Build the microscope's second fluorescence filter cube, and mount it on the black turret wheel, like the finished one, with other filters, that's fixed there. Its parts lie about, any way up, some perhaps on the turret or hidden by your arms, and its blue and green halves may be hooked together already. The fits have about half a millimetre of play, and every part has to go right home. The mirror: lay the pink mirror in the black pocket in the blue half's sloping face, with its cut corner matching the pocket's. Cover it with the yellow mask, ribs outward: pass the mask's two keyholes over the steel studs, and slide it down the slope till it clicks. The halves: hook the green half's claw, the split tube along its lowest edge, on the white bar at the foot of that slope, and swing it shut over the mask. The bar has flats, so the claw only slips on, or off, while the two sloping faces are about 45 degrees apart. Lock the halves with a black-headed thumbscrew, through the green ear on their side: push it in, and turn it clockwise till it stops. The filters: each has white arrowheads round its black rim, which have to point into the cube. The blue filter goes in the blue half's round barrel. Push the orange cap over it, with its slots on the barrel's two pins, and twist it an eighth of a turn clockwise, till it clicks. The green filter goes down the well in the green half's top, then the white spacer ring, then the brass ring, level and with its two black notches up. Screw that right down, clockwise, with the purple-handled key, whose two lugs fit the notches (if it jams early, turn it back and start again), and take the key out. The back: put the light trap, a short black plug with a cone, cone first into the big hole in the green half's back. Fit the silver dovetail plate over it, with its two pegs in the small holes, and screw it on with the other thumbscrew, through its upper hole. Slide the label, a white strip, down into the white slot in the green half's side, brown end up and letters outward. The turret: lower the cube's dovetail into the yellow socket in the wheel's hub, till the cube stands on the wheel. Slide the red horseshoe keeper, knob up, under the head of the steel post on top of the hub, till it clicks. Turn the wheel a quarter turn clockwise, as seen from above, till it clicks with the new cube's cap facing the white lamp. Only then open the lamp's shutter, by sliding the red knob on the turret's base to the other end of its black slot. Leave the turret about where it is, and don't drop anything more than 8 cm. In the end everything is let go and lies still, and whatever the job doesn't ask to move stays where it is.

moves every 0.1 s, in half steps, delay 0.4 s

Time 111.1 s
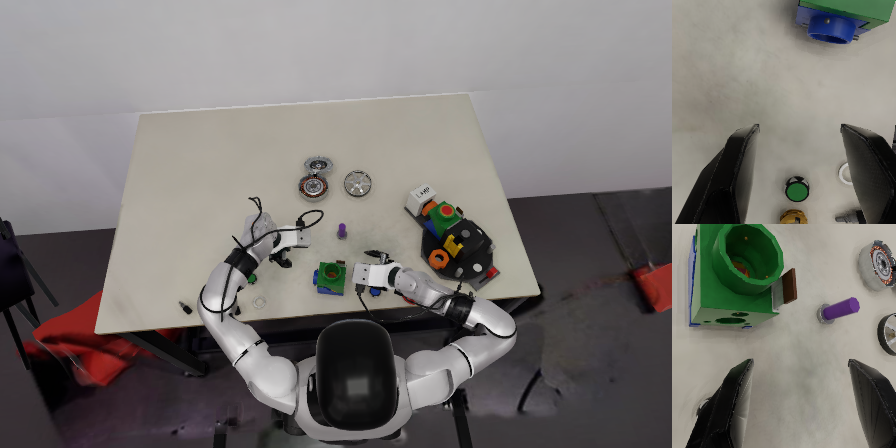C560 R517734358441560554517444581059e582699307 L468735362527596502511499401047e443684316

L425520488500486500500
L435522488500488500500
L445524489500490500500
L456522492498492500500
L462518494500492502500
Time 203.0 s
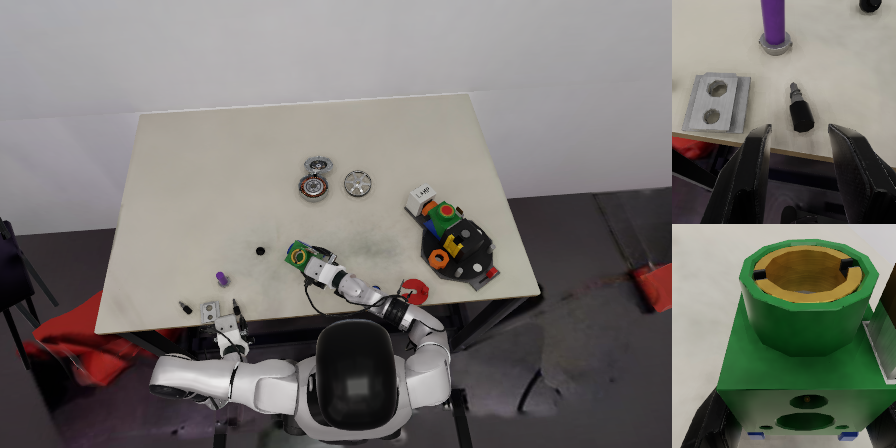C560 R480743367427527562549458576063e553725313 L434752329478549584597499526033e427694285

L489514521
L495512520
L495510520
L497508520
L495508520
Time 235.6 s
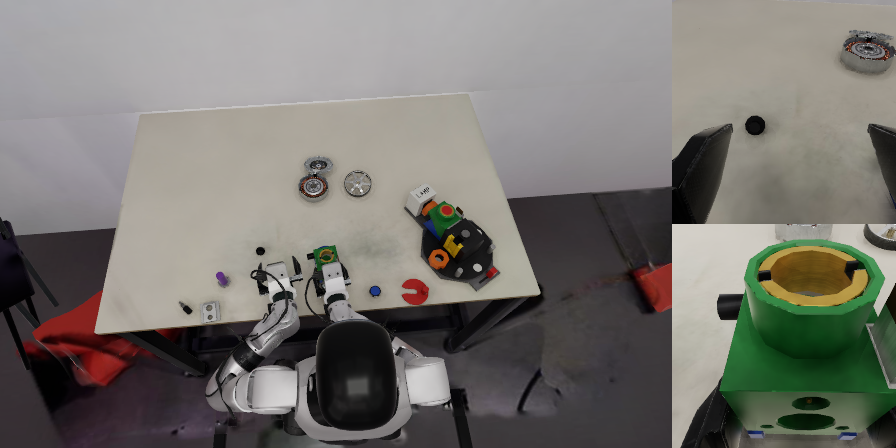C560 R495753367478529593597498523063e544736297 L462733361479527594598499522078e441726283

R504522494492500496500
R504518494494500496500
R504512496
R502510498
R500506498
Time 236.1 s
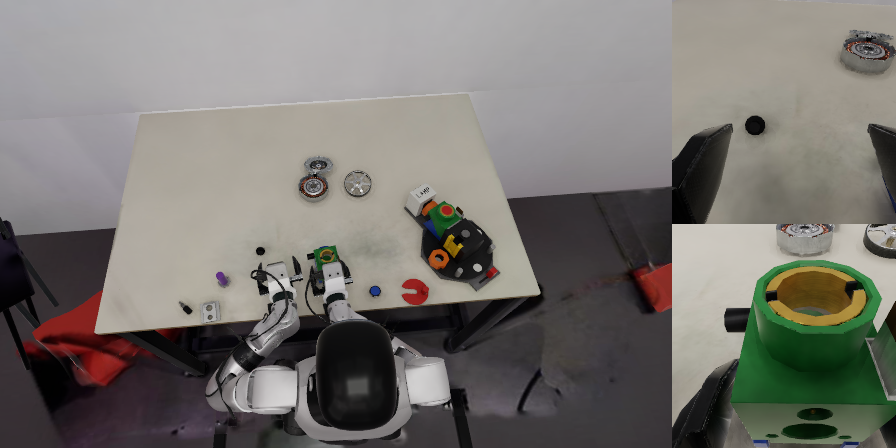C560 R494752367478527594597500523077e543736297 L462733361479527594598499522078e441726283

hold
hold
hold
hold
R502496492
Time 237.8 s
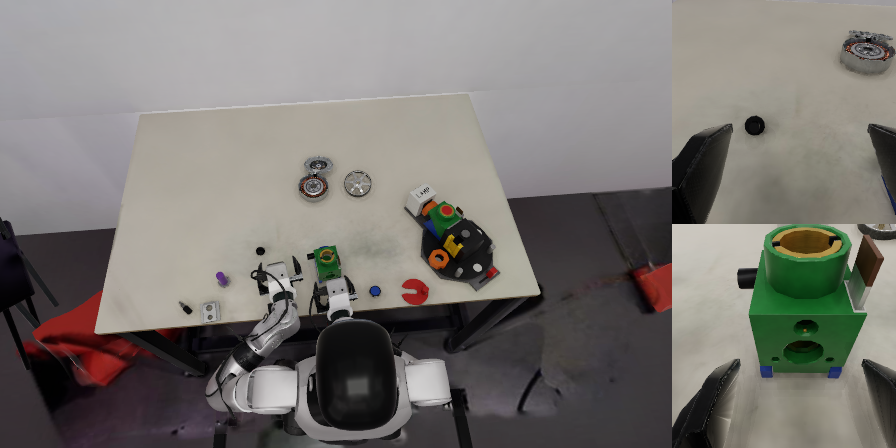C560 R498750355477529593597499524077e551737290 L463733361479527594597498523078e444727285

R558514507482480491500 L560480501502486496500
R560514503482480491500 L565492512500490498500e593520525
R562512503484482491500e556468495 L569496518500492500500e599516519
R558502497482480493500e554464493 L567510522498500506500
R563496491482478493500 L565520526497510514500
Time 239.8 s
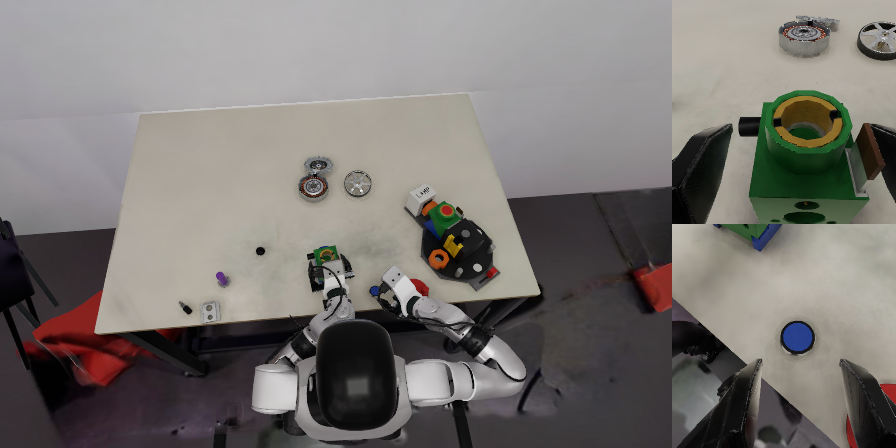C560 R532748345448569551569498572049e586708289 L493739366478528593597501523078e470736292

R514502507 L508500498
R512498509 L506498498
R511498511 L504498500
R513498511
R512496509
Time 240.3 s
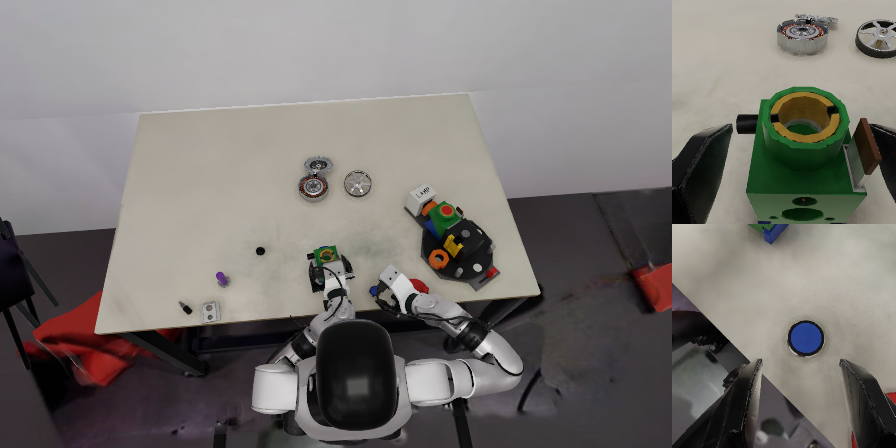C560 R531750345447571546565500576049e585709291 L494740365479528594598501522078e470736292

R506494506
R504498504
hold
hold
hold
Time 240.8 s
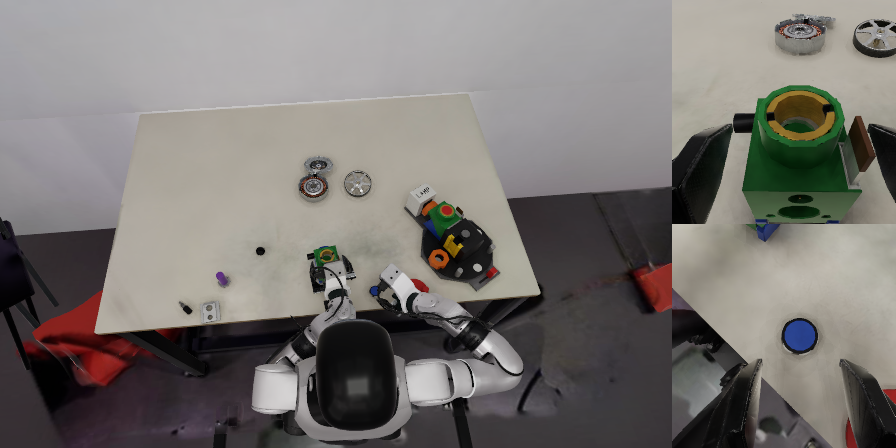C560 R532750346448571547566499575049e586709291 L494740365479528594598501522078e470736292

hold
L500514502502502498500
L498528502
L496544504
L496546506
L496542506
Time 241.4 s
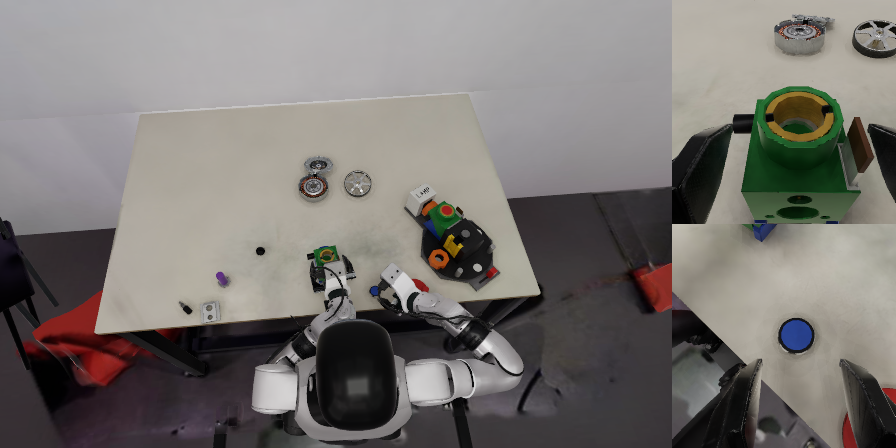C560 R532750346448572547567499575049e586709291 L495740366480527594598500521078e470736292

L496530502
L498524500
L498522500
L498522500
L498522500
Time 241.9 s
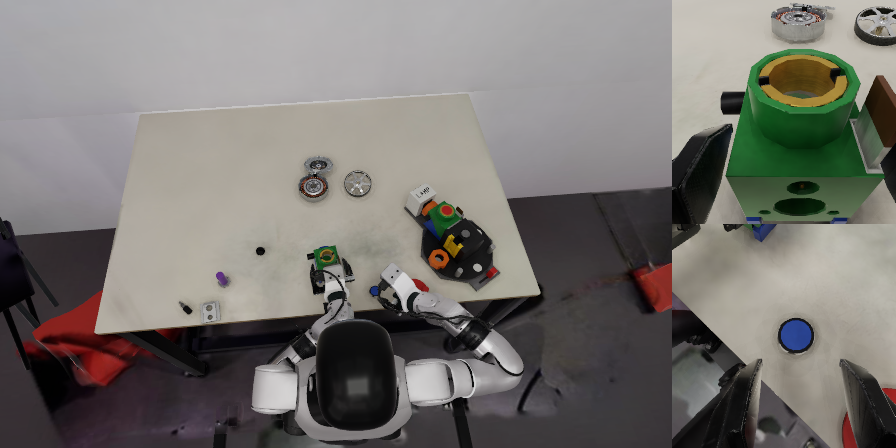C560 R532750346448572547567499575049e586709291 L494748367480527594598500521078e470736291

L498516500
L498516500
L500518500
L500516498
L498510498
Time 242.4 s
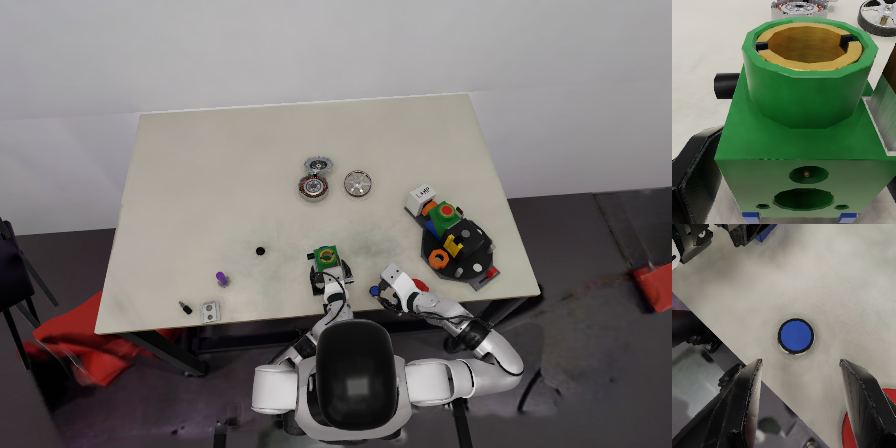C560 R532750346448571547567499575049e586709291 L494751367480527594598499521078e470736290

L498506498
L498504498500500500470
L498504498500500500470
L498504498500500500483
L500504498500500500486
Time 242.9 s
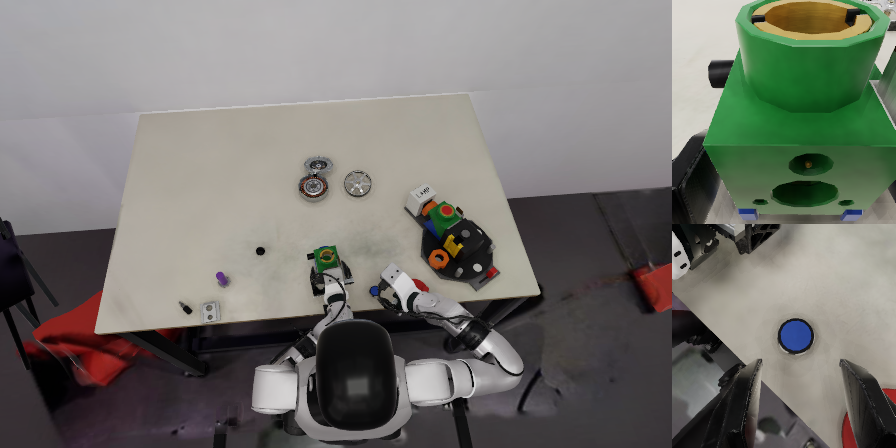C560 R532750346448571547567499575049e586709291 L494753367480527594598499521078e471737290

L498504498500500502486
L500504498498500502486
L500504498
L498504498
L500504498
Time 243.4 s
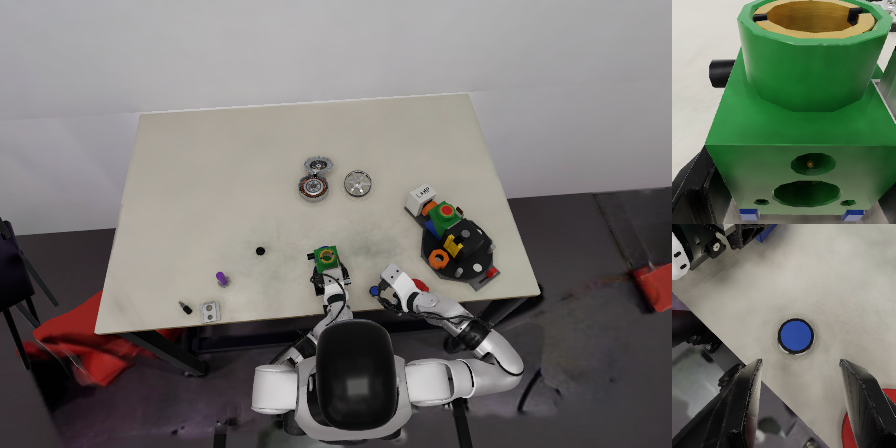C560 R532750346448571547567499575049e586709291 L494753367480526595598499521064e471737290

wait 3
R494516504
R490530505
R490534505
R490530505
R490524507
R488522507
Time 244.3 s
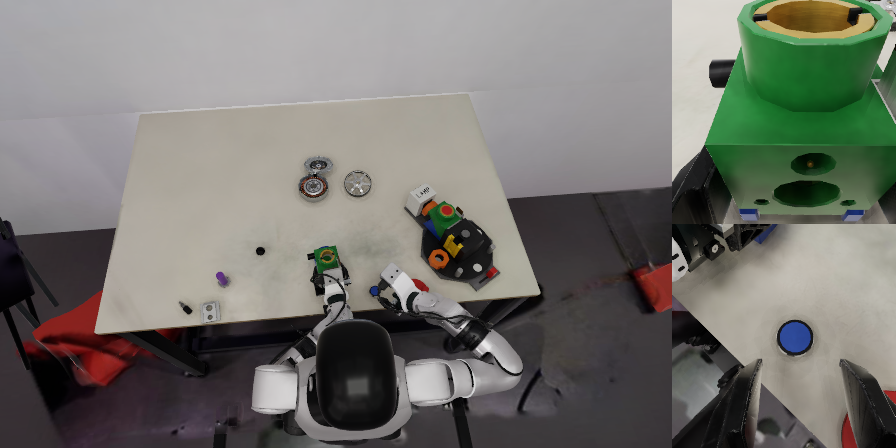C560 R531752347448571548567499574049e585710292 L494753367480526594598500521064e471737290

R490520505
R490516503
R490514503
R490514503
R488514505
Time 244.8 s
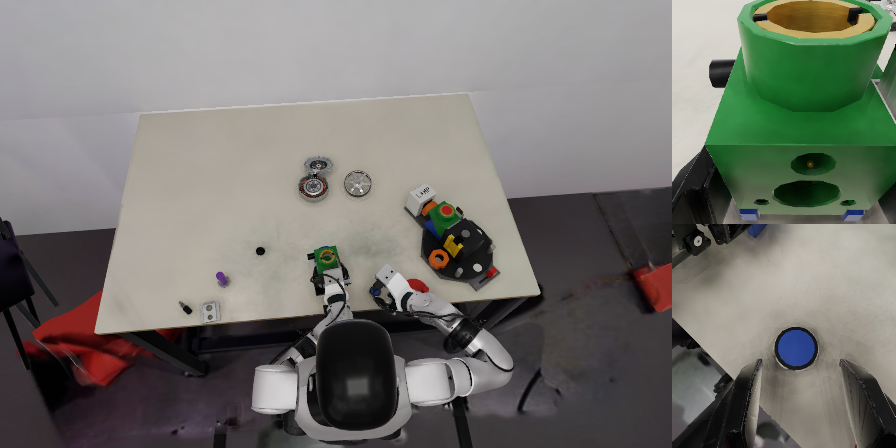C560 R530756349449571548567499574049e583714293 L494753367480526594598500521064e471737290

R490510501
R494506500
R496502498500500500469
R496502498500500500469
R494502496500500502482
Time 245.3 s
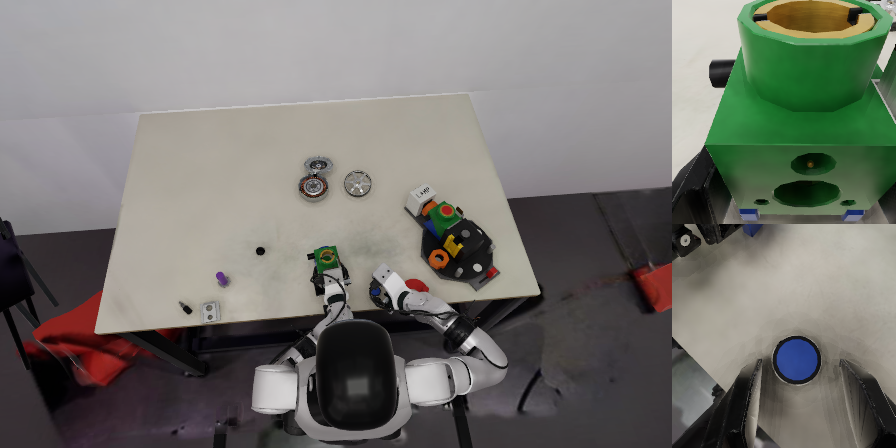C560 R528759350449571548567499574049e581716295 L494753367480526594598500521064e471737290

R494502496498500502488
R496502496498500502488
R498502496498500500488
hold
hold
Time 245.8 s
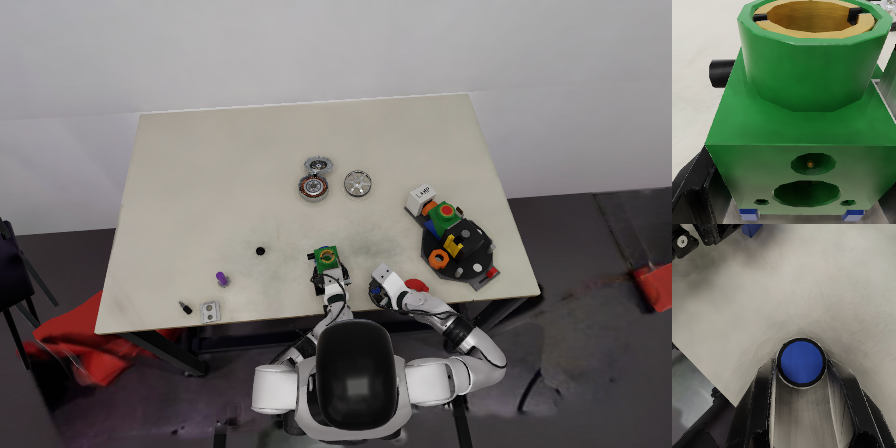C560 R528759350449571548567498574031e581716295 L494753367480526594598500521064e471737290

hold
hold
R500496500 L498494500
R500490500 L498490500
R498482500 L500482500
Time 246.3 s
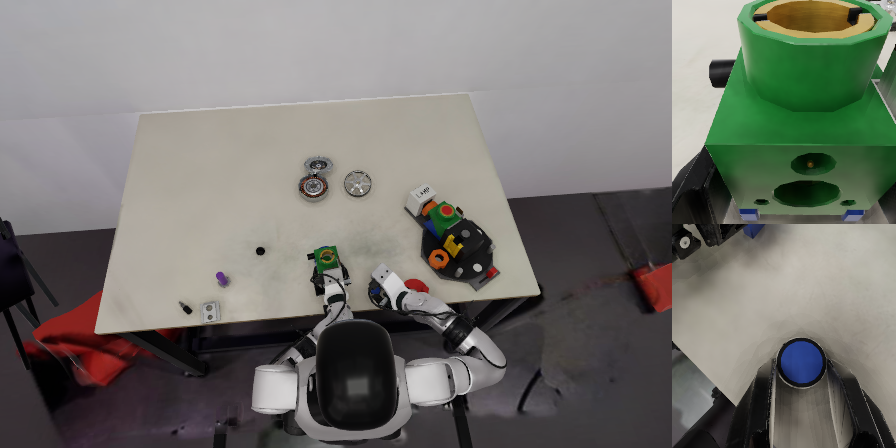C560 R528759350449571548567498574031e581716295 L494753367480526594598500521064e471737290

R500474502 L498476500
R494454508500498504490 L492454502508500500490
R487440509496496508490 L486434503514502501490
R461434522485490517490 L458418502530502504490
R438438529475486523490 L438404503546504502490
R430450530469482524490 L438422499554506505490
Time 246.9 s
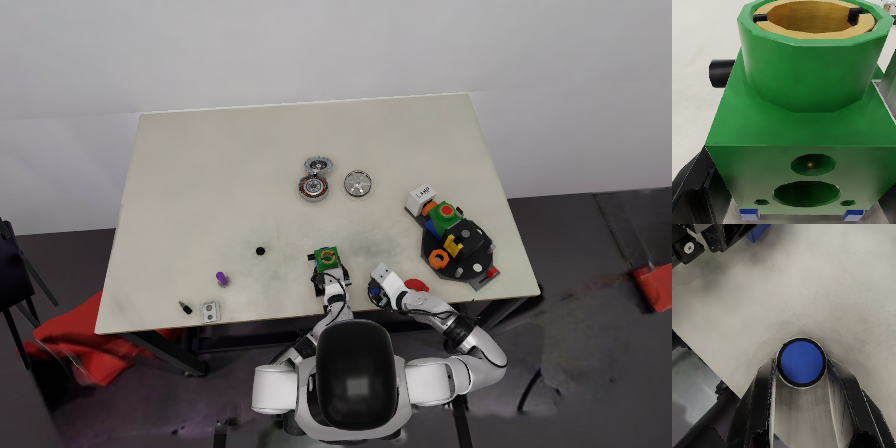C560 R527756350449572546567500575031e580715298 L494753366480530593598502520064e468736289

R435466522465482522490 L456438498556510505490
R457482514473488515490 L480450501548510503490
R455476514475488515490 L486468497544510504490
R447466513475486517490 L490480491546514506490
R451466513481488517490 L496482492540514506490
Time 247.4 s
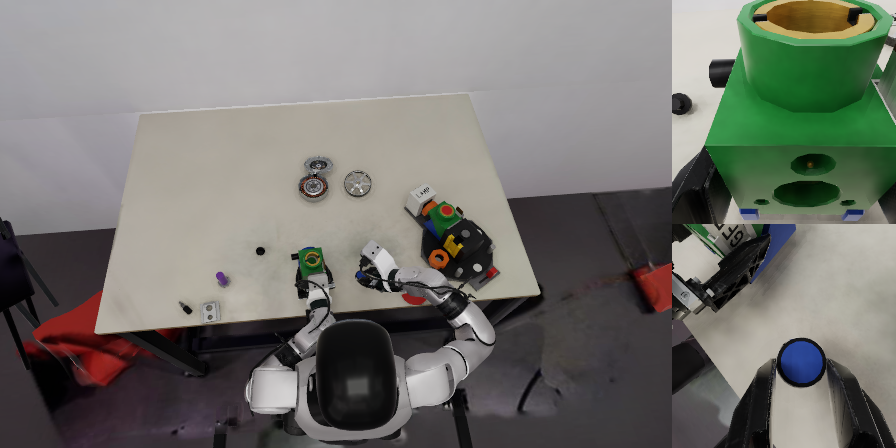C560 R516743355435569532557517580031e575712309 L483746363481515597598507518064e460736285

R453466511479488515490 L497478486540516508490
R449458511479486517490 L501472480542520508490
R451458513481486515490 L501472480538518506490
R455460510479488513490 L499460474536520506490
R449452509479486513490 L494456470534520510490
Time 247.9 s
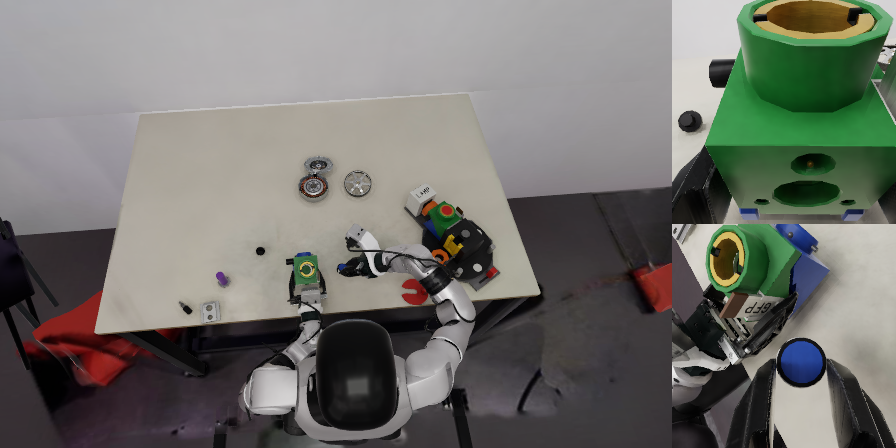C560 R504738357425565510544539581031e564707321 L479748360489491599599511512064e457735282

R450450507481486513490 L494458470532520510490
R456458504481488513490 L496450470530520506490
R460464502485490511490 L498446470528520502490
R462464500487490511490 L494446472526518501490
R470470502492494508490 L499446478526516499490
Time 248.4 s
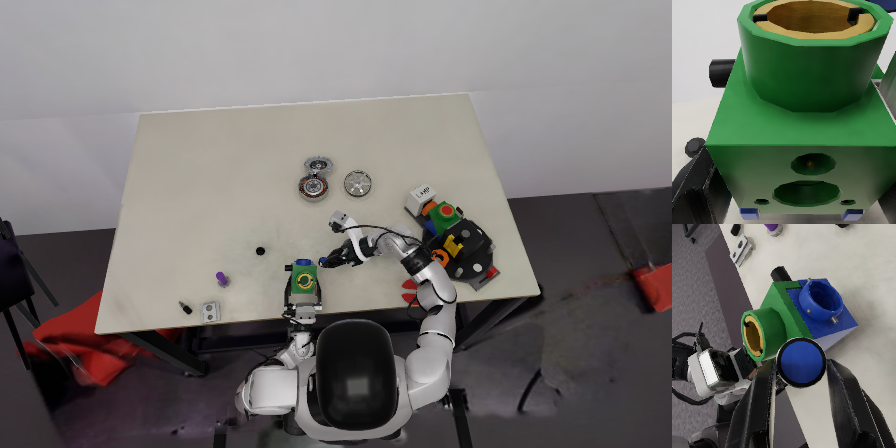C560 R491728358418556489529556578031e553700328 L478746354503472596598519503064e455735281

R478476505494496506490 L497452486522512497490
R484486501496496504490 L497456486520512497490
R486494499 L493460488520512499490
R490496495500498504490 L493460488520512499490
R488494495 L493464488518510499490
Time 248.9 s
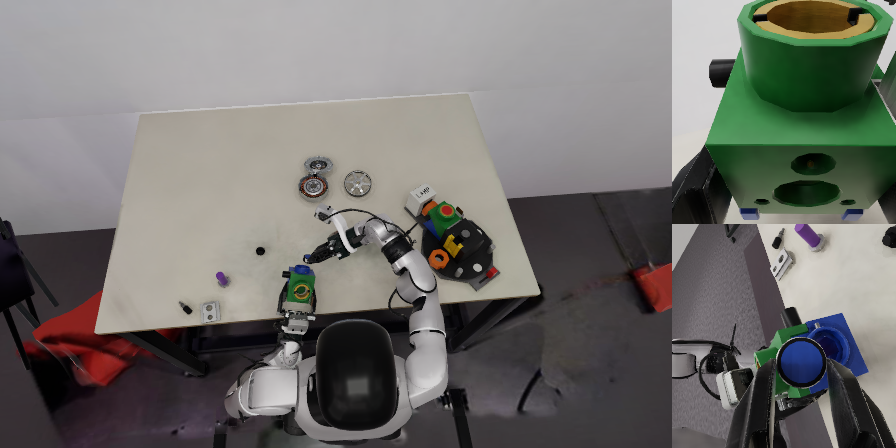C560 R483722357416549477519567572031e543694330 L477741348514463592597524495064e450733279

R484492493500498506490 L491464489518510499490
R484492493 L491464489518510499490
R486492493500496504490 L490468491516508499490
R492490496 L494470498514506497490
R496490502 L496474500510504495490
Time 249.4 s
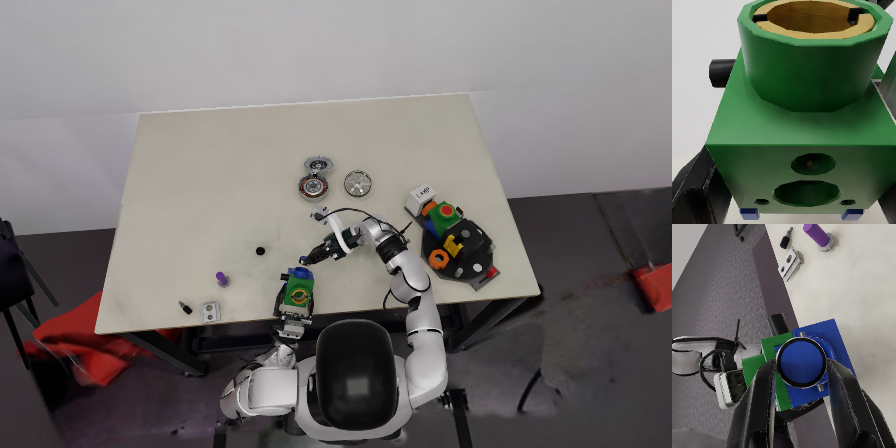C560 R481723356415547475517569571031e540694330 L476738345521457588596527491064e448732279

R498490506 L496478502508504494490
R498492506 L496476502508502494490
R498490504 L496476502508504494490
R498492502 L496480504508502496490
R498494502 L498488502
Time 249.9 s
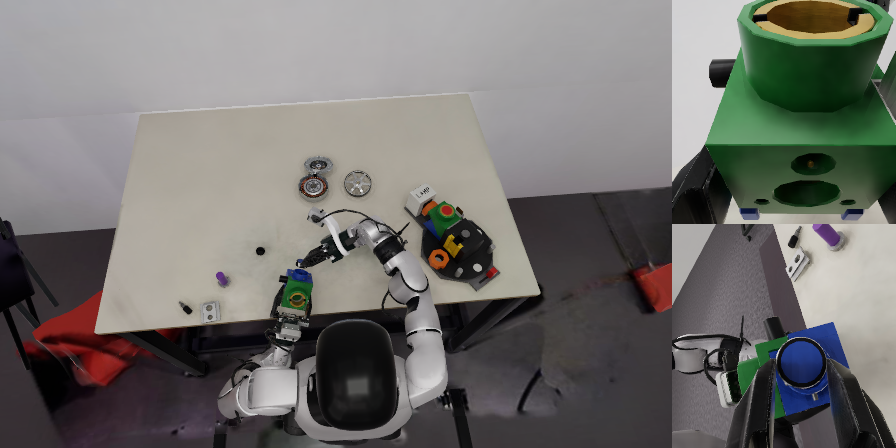C560 R479723354415545473515570569031e539695330 L476737344524454586595529489064e448731279

L498496502
hold
hold
hold
hold
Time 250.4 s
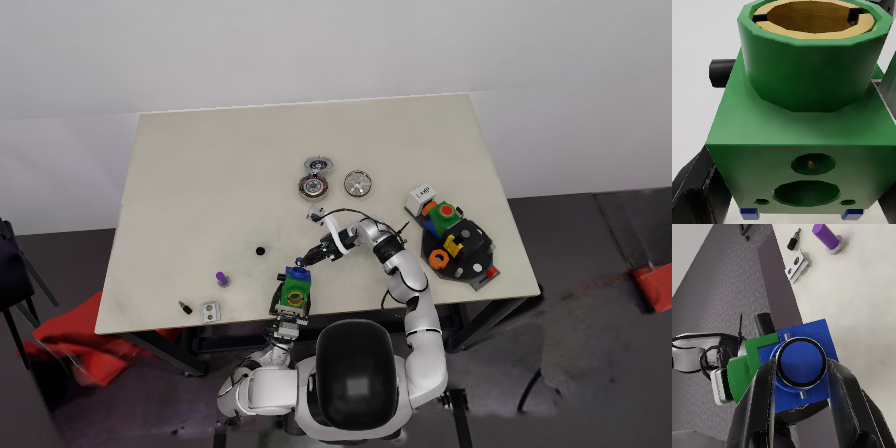C560 R479722355415546474515569571031e539694330 L475734344524451584596527489064e447731280

R500504494
R499506488
R499504488
R499504490498500502490
R498506492
R500506494
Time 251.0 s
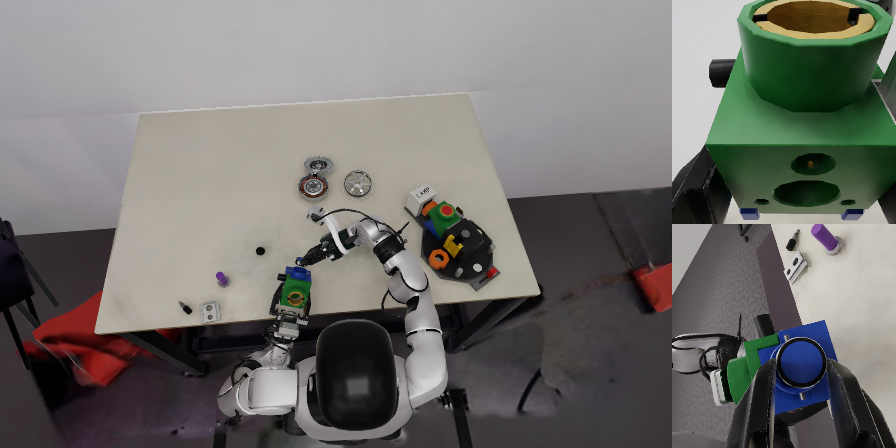C560 R479723354415546474515569571031e539695330 L475734344524450583595528489064e447731280

R500502496
hold
hold
hold
R502504498
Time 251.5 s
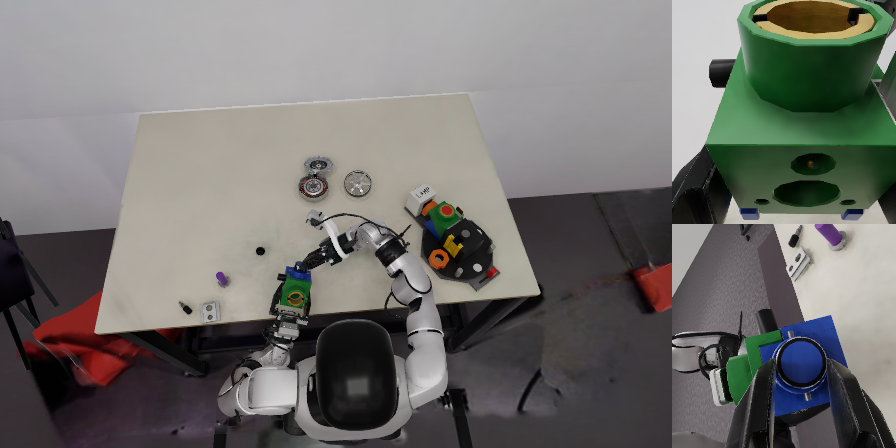C560 R478723353415545474515569571031e541697330 L475734344524450583595527489064e447731280

R500506494498502502490
R498506492
R496504492
R496504492
R496506492
R498504494
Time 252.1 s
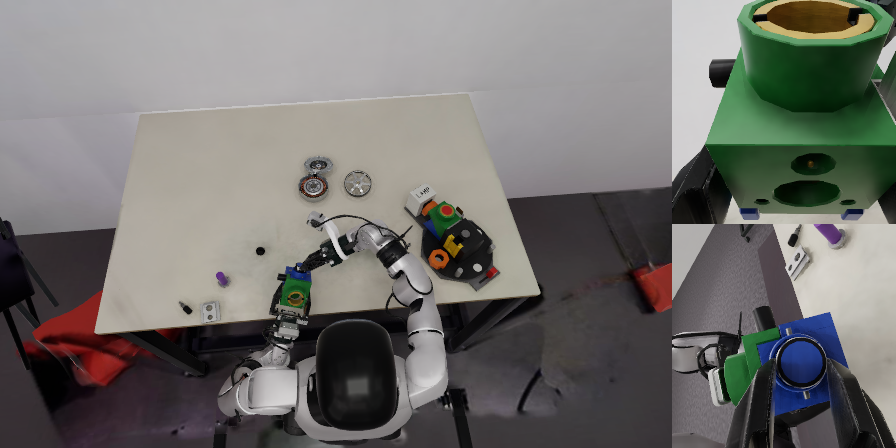C560 R479725352414545474515570570031e542698329 L475734344524450583595528489064e447731280

R498502496
R498502496
R498502496
R498502496
R498502496
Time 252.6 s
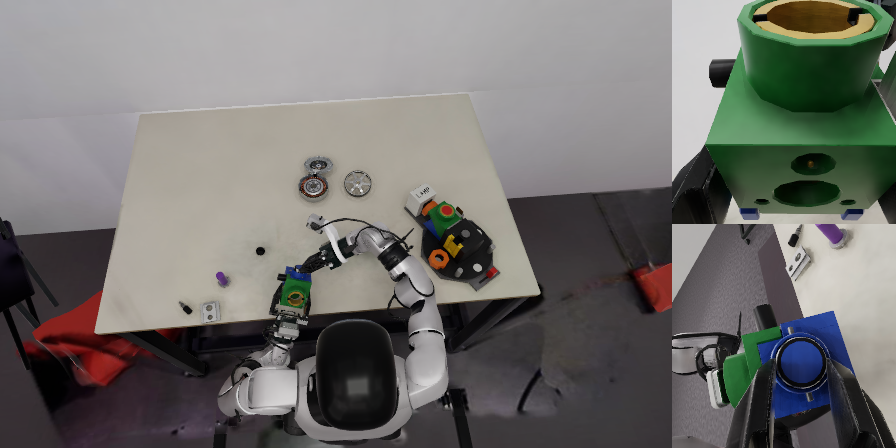C560 R478725351414545475515569571031e543700329 L475734344524451583595528489064e447731280

R498502496
R500502496
R500502496
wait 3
R500502498500498500514
R500500498500498500508
R500502500500500500505
R500506502
R500504502
hold
hold
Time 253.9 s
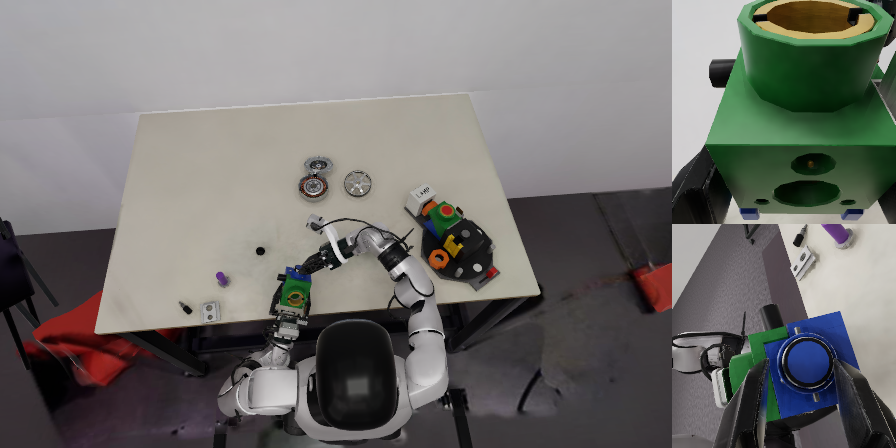C560 R478725350414543473513570570039e543700329 L475734344524451584595528489064e447731280

hold
hold
hold
R508498502
R516494505
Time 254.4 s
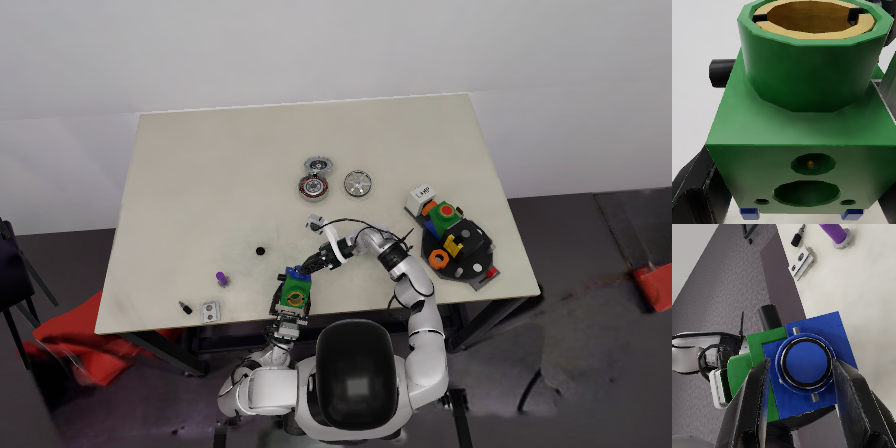C560 R478725351414544474514570570039e543700329 L475734344524451584595528489064e447731280

R524490507
R529486512
R545478518508496494500 L496504500
R557468523513492489500 L498506500
R571476526517488481527 L498506500
R581490524517484477527 L498506498
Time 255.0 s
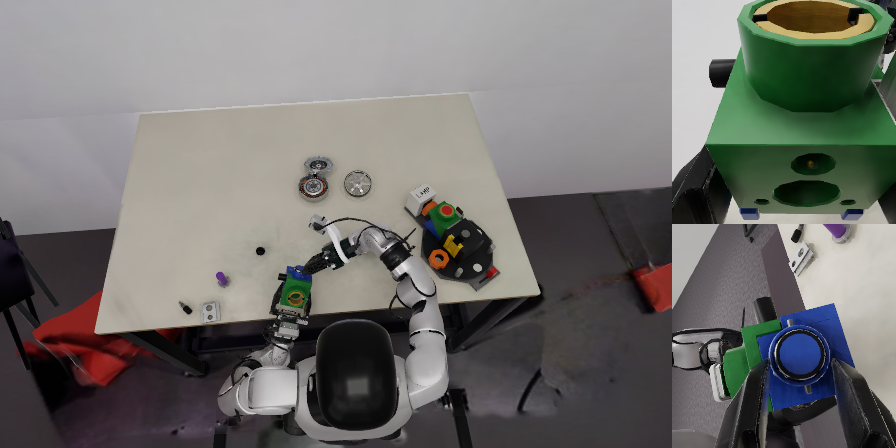C560 R480725351414544473515571569038e544699329 L476733344525450583596527488064e447731280

R569498522517486479516 L498506498
R571504524519484477500
R575508524521482475500
R565506524519486479500
R569506522519486477500
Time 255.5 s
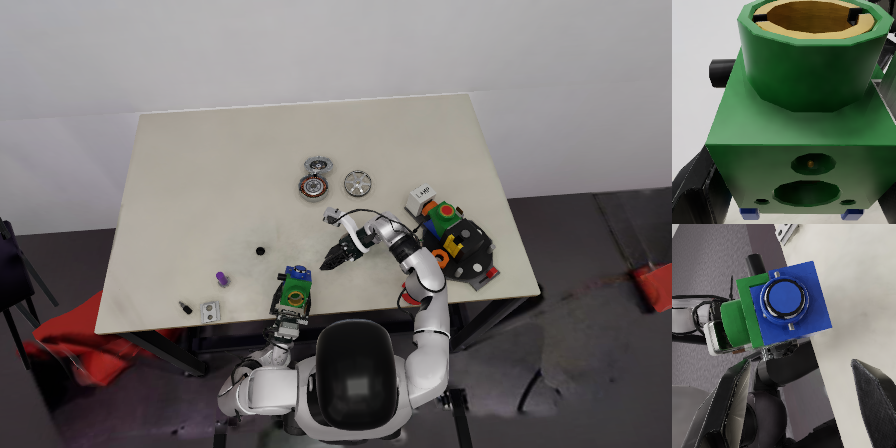C560 R495723354424558469517563576065e548692330 L475734344524450583596527489064e447731280

R575506522521482475500
R565502522519486479500
R565506520517484479500
R571508520519482475500
R561502519517486481500
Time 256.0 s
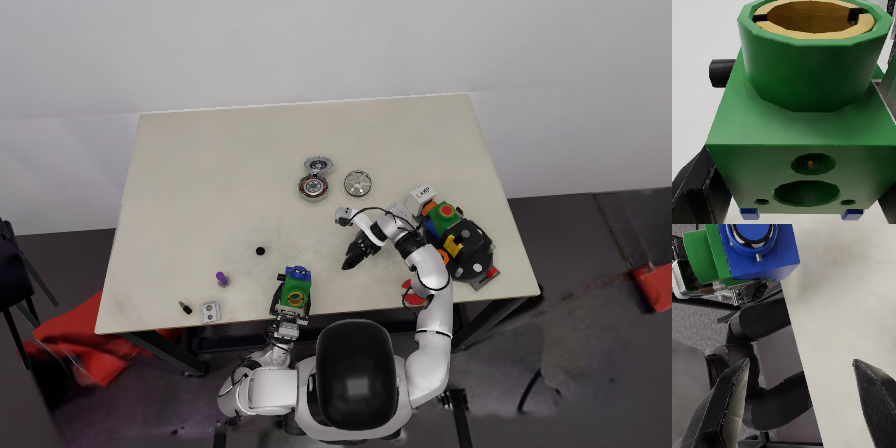C560 R509727357440574468517551584065e549688330 L475734344524450584596527489064e447731280

R565504520517486479500
R573506522519482475500
R561500521517486481500
R565500522519486477500
R575502526521484473500
